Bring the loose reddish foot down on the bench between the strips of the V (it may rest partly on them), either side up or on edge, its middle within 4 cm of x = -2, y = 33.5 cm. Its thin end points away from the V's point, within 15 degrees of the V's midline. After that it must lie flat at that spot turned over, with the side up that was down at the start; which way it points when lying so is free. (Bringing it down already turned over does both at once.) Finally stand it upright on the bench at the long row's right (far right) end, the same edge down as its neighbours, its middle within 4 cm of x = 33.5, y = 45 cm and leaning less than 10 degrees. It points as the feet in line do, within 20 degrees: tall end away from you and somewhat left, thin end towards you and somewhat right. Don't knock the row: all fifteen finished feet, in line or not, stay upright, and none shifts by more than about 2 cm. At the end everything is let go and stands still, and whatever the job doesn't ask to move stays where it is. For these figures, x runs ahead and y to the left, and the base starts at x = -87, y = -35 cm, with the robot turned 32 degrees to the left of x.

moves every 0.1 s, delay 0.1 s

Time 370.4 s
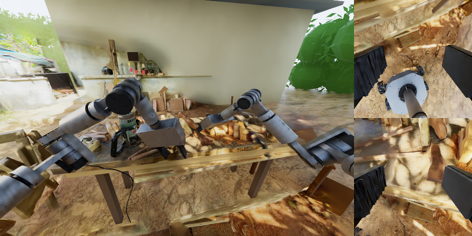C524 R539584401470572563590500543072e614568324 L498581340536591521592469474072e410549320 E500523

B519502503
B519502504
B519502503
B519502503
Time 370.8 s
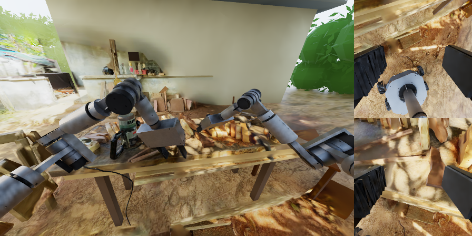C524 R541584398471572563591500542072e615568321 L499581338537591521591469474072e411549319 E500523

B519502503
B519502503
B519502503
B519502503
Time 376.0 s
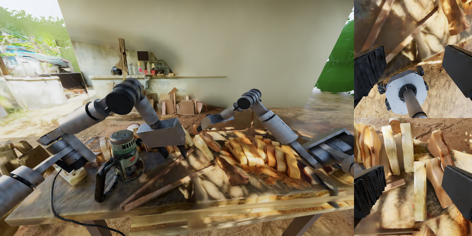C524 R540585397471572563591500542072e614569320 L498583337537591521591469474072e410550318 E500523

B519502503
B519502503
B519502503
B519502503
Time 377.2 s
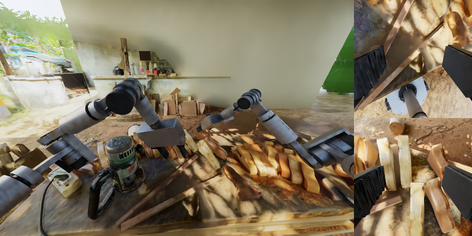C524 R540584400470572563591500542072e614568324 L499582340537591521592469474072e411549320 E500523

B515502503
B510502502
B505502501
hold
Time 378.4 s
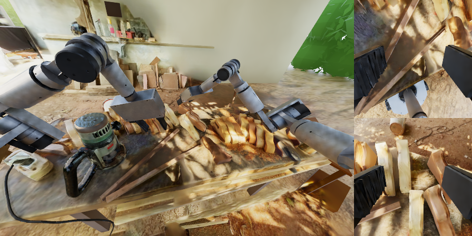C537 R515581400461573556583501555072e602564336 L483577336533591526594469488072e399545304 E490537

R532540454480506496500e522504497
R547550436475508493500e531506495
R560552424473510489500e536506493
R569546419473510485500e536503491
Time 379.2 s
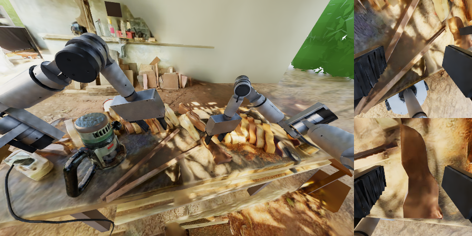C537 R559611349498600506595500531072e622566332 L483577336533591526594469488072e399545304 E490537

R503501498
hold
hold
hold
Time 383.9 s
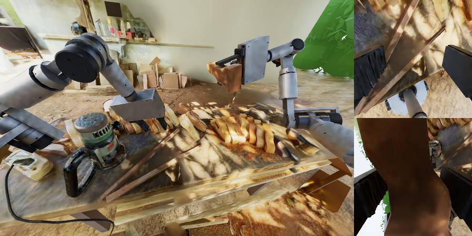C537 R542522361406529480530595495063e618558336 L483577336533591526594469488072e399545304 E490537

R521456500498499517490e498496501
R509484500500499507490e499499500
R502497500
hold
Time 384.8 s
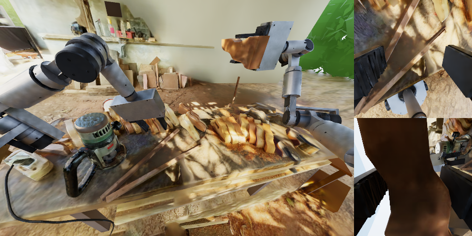C537 R549506361403508478510599493063e617556336 L485577337535590527594467490072e400544303 E490537

L525487520502490489500e505497500
L531481525502488486500e507495499
L536476530503486482500e509494499
L539470534504485480500e509494499
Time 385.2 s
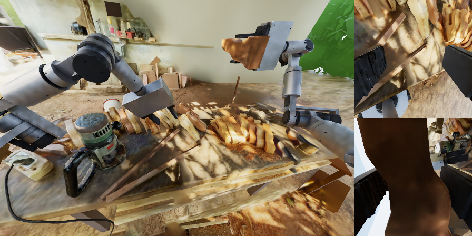C537 R549506361403508478510599493063e617556336 L498569348548579538584446505072e402542303 E490537

L539465535504485478500e511492498
L540458534504486476500e511492498
L538454533504488476500e512492498
L537449529505491475500e513491497
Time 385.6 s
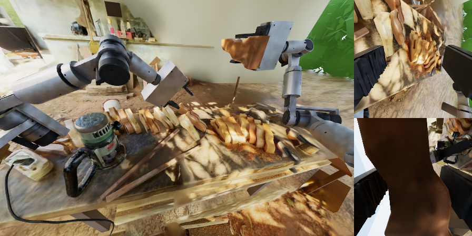C537 R549506361403508478510599493063e617556336 L516551363563556554557420516072e407539303 E490537

L535446524505494475500e512492497
L531446518504496476500e512492497
L529447511504498477500e511492497
L526450505504501479500e511492497
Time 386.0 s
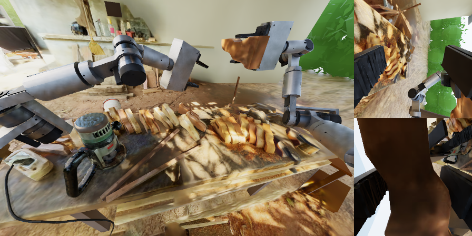C537 R549506361403508478510599493063e617556336 L530527372575525561522403513072e412536301 E490537

L523454500504503482500e510493497
L519460496503504485500e509494497
L517467492502505487500e508495497
L513474492502504490500e506496498
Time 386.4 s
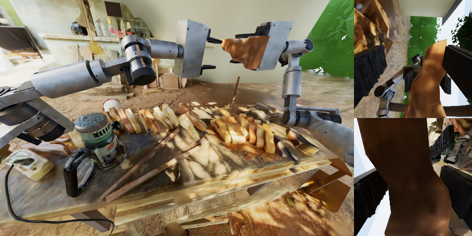C537 R549506361403508478510599493063e617556336 L538511371581505558500400509072e415534300 E490537

L509482494502503494500e505497498
L505489496501502497500e503498499
L502496498e501499500
hold
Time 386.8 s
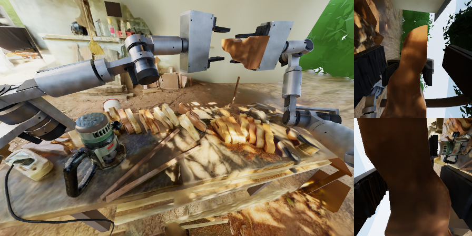C537 R549506361403508478510599493063e617556336 L541504368584497555492401507072e417532300 E490537

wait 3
L501501501e501501500
L504504502499501501500e504499499
L508507503e508496497
L511507505499501501500e511495496
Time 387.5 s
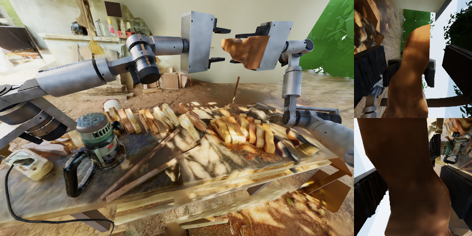C537 R549506361403508478510599493063e617556336 L543505369584498554493401508072e419532299 E490537

L512508506499501502500e514494494
L512505505e516493493
L512502506e516492492
L511499506501500499500e517492491
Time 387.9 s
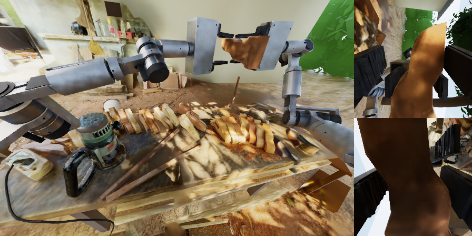C537 R549506361403508478510599493063e617556336 L547508372585500553494401509072e424529297 E490537

L509494505e516493491
L506492506502499498500e515494492
L506490504501499496500e512495493
L504494503e510496494
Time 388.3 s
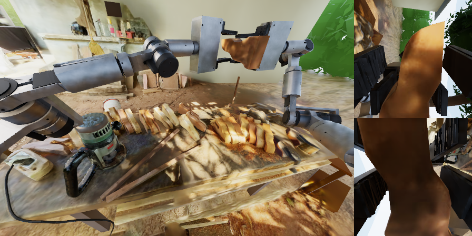C537 R549506361403508478510599493063e617556336 L551505374584496554490401507072e431527293 E490537

L502495501501500499500e506498496
L501497500e501498499
hold
hold
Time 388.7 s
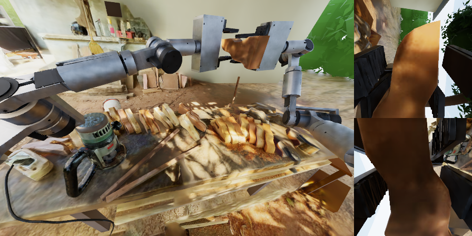C537 R549506361403508478510599493063e617556336 L551503375584495554490401506072e433526292 E490537

hold
hold
L500500500500500500491
L500500500500500500491
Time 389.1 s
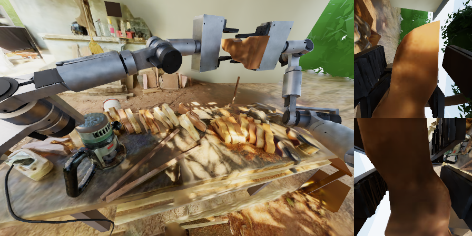C537 R549506361403508478510599493063e617556336 L551503375584495554490401506067e433526292 E490537

L500500500500500500481
L500500500500500500481
L500500500500500500481
L499500500500500500481
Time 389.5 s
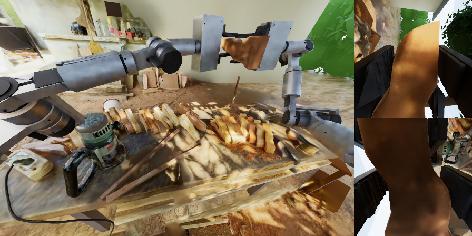C537 R549506361403508478510599493063e617556336 L551504375584495554490401506045e433526292 E490537

L500500500500500500481
L500500500500500500491
L500500500500500500491
R500500500500500500514 L500500500500500500491
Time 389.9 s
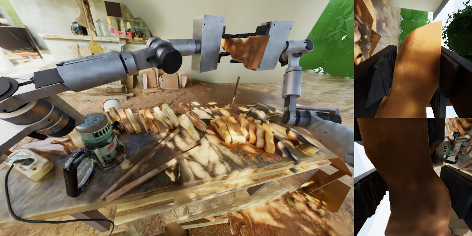C537 R549506361403508478510599493063e617556336 L551504375584495554490401506042e433526292 E490537

R500501500500500500509
hold
hold
hold
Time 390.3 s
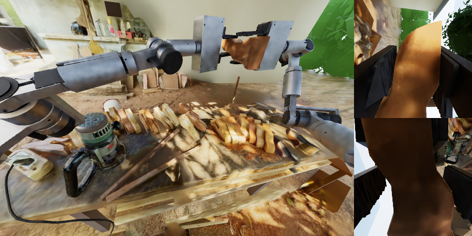C537 R550505361403508478509599493071e617555336 L552504375584495554490401506042e433526292 E490537

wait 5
R512499504e505493499
R535497509e515482496
R540496508e517480495
R521496503e509489497
R505498501
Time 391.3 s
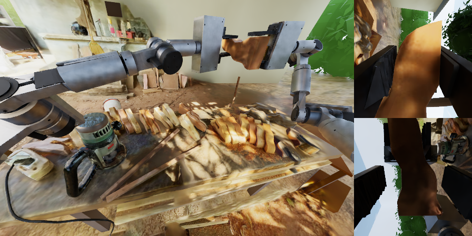C537 R562504364403507479509599493071e622551335 L552504374584495554490401506042e433526292 E490537

hold
hold
hold
L500504500500500502490e500500500
L501515501501500506490e499501501
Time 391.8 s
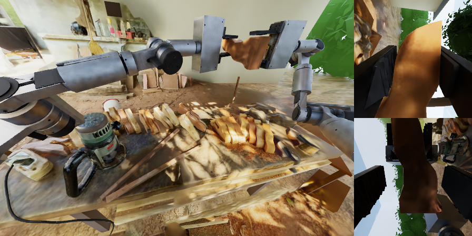C537 R562504364403507478509599493071e622550335 L551505375584496554492400506042e433526292 E490537

L501529501502500511490e499503502
L500543500502500516490e497504503
L498556498504501521490e496505503
L495566497505502525490e496506504
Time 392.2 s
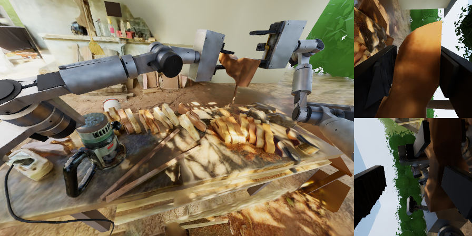C537 R562504364403507478509599493071e622550335 L552523374584514553515401502042e432528293 E490537

L490574494505504529490e497508504
L485580489505506531490e496509504
L479582484504509532490e495509505
L472583481504512534490e496510504
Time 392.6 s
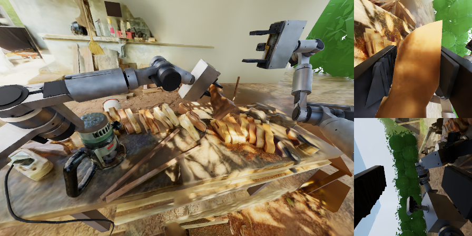C537 R562504364403507478509599493071e622550335 L545557369573548548559420491042e430531295 E490537

L466581477503514534490e496510504
L461575474503517533490e495510504
L456570471502519532490e495510504
L454562470500519530490e495510504
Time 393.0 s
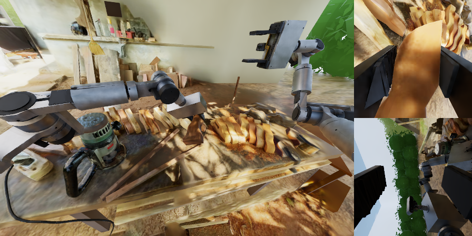C537 R562504364403507478509599493071e622550335 L528589358551579535586458470042e428535297 E490537

L453554470499519528490e497509503
L455545472498520525490e497508503
L457536474497519522490e497508502
L462528477497516518490e497507502
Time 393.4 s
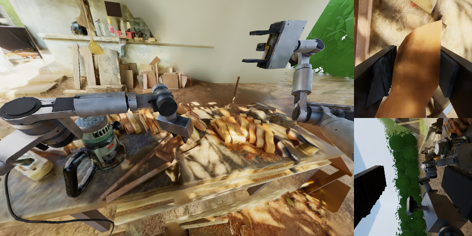C537 R562504364403507478509599493071e622550335 L510608347528594522585487448042e427538298 E490537

L469521481497513514490e497505502
L477514487497510511490e499504501
L487507493498506506490e501503500
L496502498e499501500
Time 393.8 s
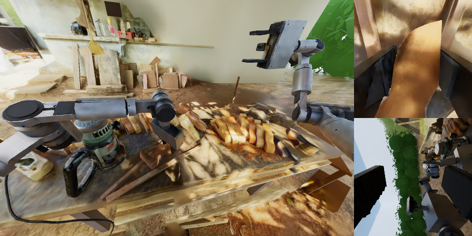C537 R562504364403507478509599493071e622550335 L498616340511598514576500434042e425540298 E490537

hold
hold
hold
hold
L500506499
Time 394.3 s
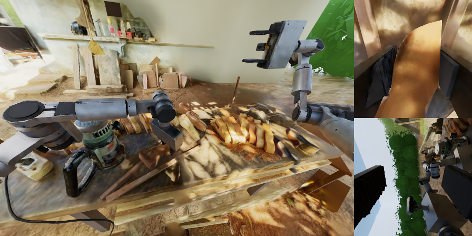C537 R562504364403507478509599493071e622550335 L498616339511598514575500434042e425541299 E490537

L500512499
L499515499
L499513500
L499509500
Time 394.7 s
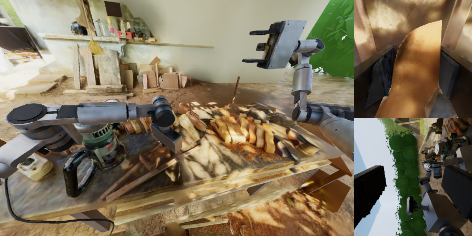C537 R562504364403507478509599493071e622550335 L498621339511598513575500433042e425543299 E490537

L500507500
L500504500
hold
L500500500500500500521
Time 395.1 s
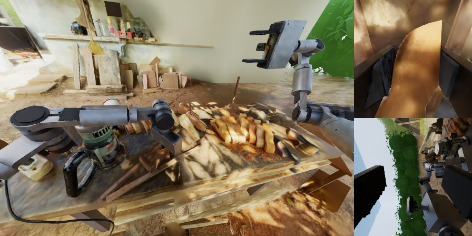C537 R562504364403507478509599493071e622550335 L498622339512598513575500433042e425544299 E490537

L500500500500500500521
L500500500500500500506
hold
hold
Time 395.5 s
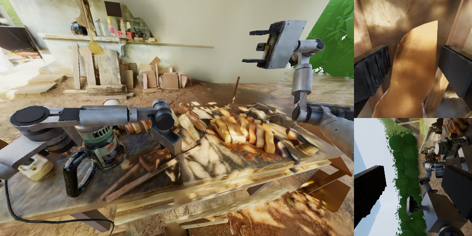C537 R562504364403507478509599493071e622550335 L498622339512598513575500433062e425544299 E490537

hold
L500494500
L500488500
L500485500
L500485500
L500486500
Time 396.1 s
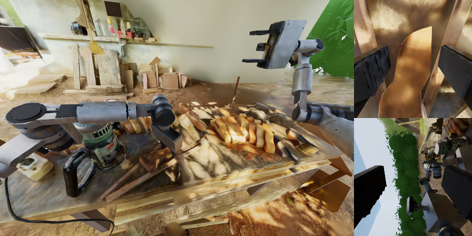C537 R562504364403507478509599493071e622550335 L498617339512598514575501434062e425541299 E490537

L500486500
L501485500
L501489501
L500495501
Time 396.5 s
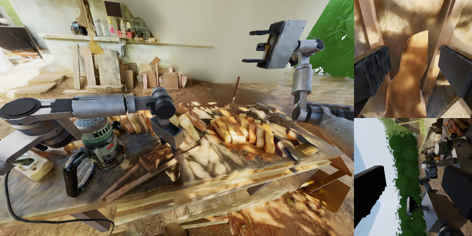C537 R562504364403507478509599493071e622550335 L498612340512598514575501434062e425539298 E490537

hold
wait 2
L500506499
L500512498498501501500
L500514497
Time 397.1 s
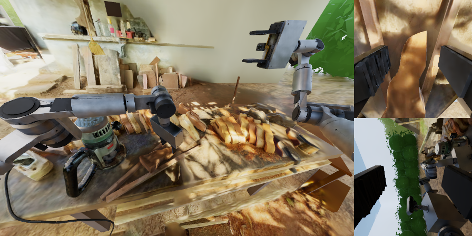C537 R562504364403507478509599493071e622550335 L498612339512598513574500433062e425538298 E490537

L500512497
L500512499
L501514501
L501514501
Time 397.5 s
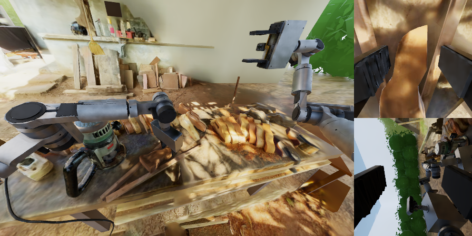C537 R562504364403507478509599493071e622550335 L498618339511599512574500433062e426542298 E490537

L501513501
L501511501
L500506500
hold
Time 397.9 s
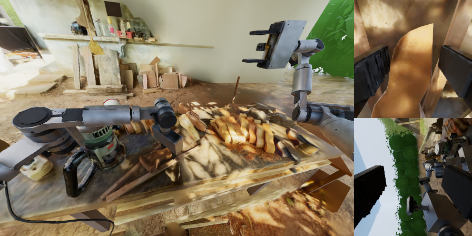C537 R562504364403507478509599493071e622550335 L498622339511599512574500433062e427544298 E490537

L500500500499500500491
L500500500499500500491
L500500501500500500481
L500500500500500500481
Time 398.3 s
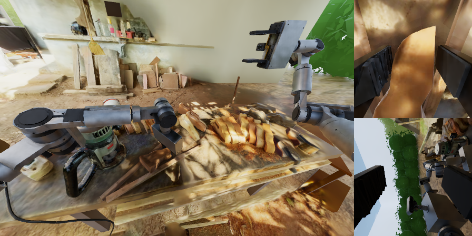C537 R562504364403507478509599493071e622550335 L498622340511599512574500433043e427544298 E490537

L500500500500500500481
L500500500500500500481
L500500500500500500491
L500500500500500500491
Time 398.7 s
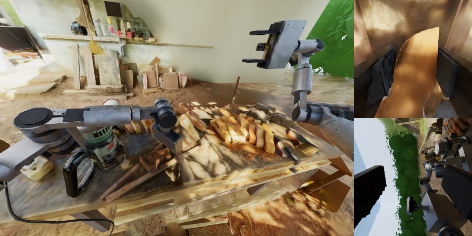C537 R562504364403507478509599493071e622550335 L498622340511599512574500433042e427544298 E490537

L500494500500500500491
L500488500
L500486500
L500485500
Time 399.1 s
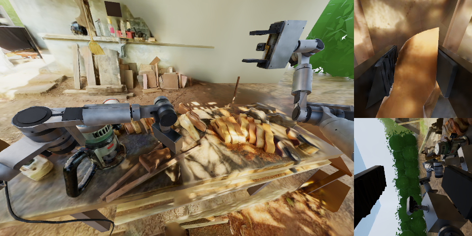C537 R562504364403507478509599493071e622550335 L498620339511599512574500433040e427543298 E490537

L500485501
L500485501
L500485500
L501491500
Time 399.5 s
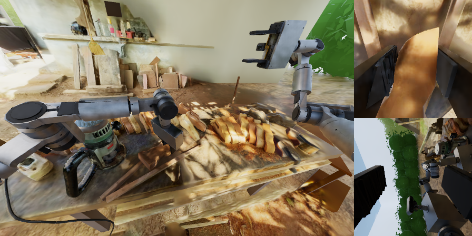C537 R562504364403507478509599493071e622550335 L498613339511599512574500433040e428540298 E490537

L501497500
hold
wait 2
L501496507503502500490e500498500
L503486523512506500490e497490500
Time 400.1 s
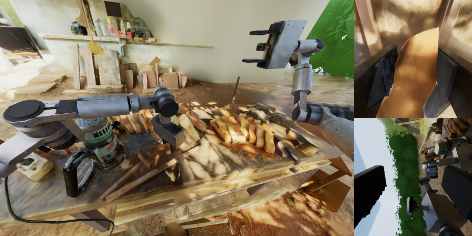C537 R562504364403507478509599493071e622550335 L498612340511599512573500432040e427537297 E490537

L507471541524513500490e492481500
L513453551533520501490e488473499
L520439550537525502490e486467497
L526431539538530503490e483464495
